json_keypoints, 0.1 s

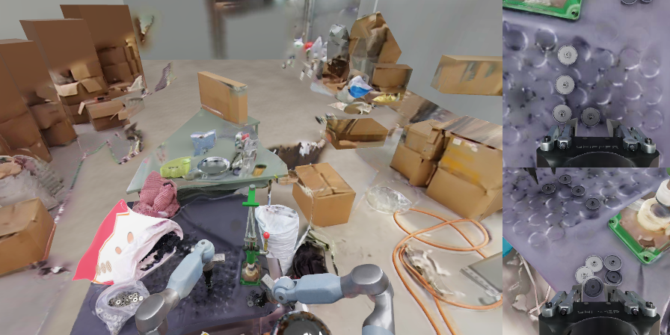R 517 59 32, 32 38 -87, 77 -64 0, 31. L 594 301 35, -1 0 -100, -100 -8 1, 44. Camera -151 98 1282, 84 -1 -55, -2 -100 0
{"right": {"points": [479.3, 13.5, 136.2, 497.9, 75.6, 32.1, 536.7, 43.1, 32.0]}, "left": {"points": [594.8, 301.0, 154.6, 562.3, 298.0, 34.8, 625.9, 303.2, 34.4]}}

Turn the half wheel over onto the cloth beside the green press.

{"right": {"points": [479.9, 13.6, 137.9, 502.7, 72.8, 34.0, 533.9, 46.6, 33.9]}, "left": {"points": [594.7, 300.8, 154.6, 562.0, 297.8, 34.7, 626.2, 303.1, 34.4]}}
